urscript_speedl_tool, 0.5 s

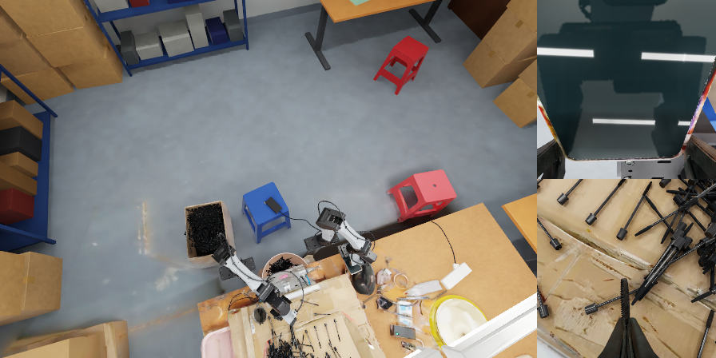R 100 1469 -51, 50 75 -44, -65 -1 -76, 3. L 455 1602 301, -10 97 20, -93 -2 -37, 78. Camera 1726, 0 90 43, 100 0 0

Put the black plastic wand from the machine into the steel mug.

speedl(in_tool([0.000, 0.038, -0.050, -0.01, 0.24, 0.02]), a=5) # right
rq_move(255) # right
speedl(in_tool([0.025, 0.048, -0.086, 0.01, 0.00, 0.06]), a=5) # left
rq_move(159) # left
